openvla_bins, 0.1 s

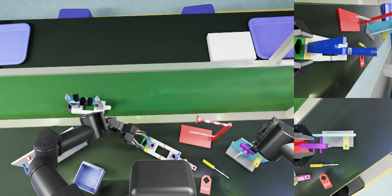R 475 216 1018, -7 48 88, -61 68 -41, 27. L -21 224 1192, 75 50 43, -37 86 -34, 47. Camera 1252, -2 -38 -92

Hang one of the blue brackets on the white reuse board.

128 128 128 128 128 128 66 128 127 129 128 130 135 114
